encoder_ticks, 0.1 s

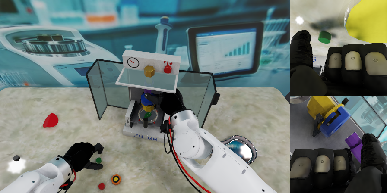R joints -71 -62 46 -95 -13 16 -23, 561 -42 240, 51 84 -17, -86 52 0, 34, tips -39 -104 212, -39 -159 211, -15 -109 143, -2 -110 132, 8 -111 124. L joints 102 -48 -67 -98 52 -1 -5, 404 172 17, 11 -61 -79, 99 17 0, 41, tips -33 101 211, -33 164 210, -10 112 139, 3 112 130, 13 114 120. Camera 74 -14 715, 70 0 -72, -1 -100 0
1243,1342,2567,966,1902,2234,1783,34,-39,-104,212,-39,-159,211,-15,-109,143,-2,-110,132,8,-111,124,3210,1496,1282,938,2640,2033,1993,41,-33,101,211,-33,164,210,-10,112,139,3,112,130,13,114,120

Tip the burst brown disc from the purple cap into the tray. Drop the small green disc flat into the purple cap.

1273,1356,2565,1005,1919,2164,1827,38,-39,-104,212,-39,-158,211,-15,-109,143,-2,-110,132,8,-111,124,3206,1490,1287,951,2645,2030,2001,39,-33,101,211,-33,164,210,-10,112,139,3,112,130,13,114,120
